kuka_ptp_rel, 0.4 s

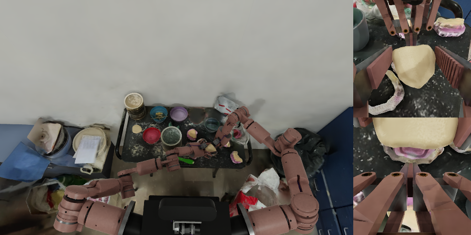R joints -23 73 32 -50 72 87 -86, 442 -202 21, -8 12 -99, 82 58 0, 0. L joints -117 -115 146 -68 0 43 -15, 420 -166 63, 33 -73 -60, -91 -42 0, 59. Camera -81 15 1317, 49 3 -87, 2 -100 -2

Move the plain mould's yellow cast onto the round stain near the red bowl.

R: PTP_REL {A1 0.78, A2 -0.38, A3 0.07, A4 -0.63, A5 0.41, A6 1.07, A7 0.21}
L: PTP_REL {A1 0.30, A2 0.95, A3 0.25, A4 -2.87, A5 -0.23, A6 2.02, A7 -0.11}
L: GRIP(17.9)
